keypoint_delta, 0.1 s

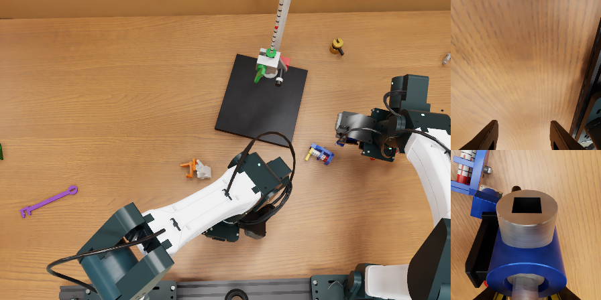R 326 816 306, -1 96 29, 23 -28 93, 28. L -29 824 109, -34 93 -16, -10 -21 -97, 39. Camera 928, 0 95 32, 100 0 0

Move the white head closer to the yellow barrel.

R500500500507492526494508474 L483489481503496490503500480
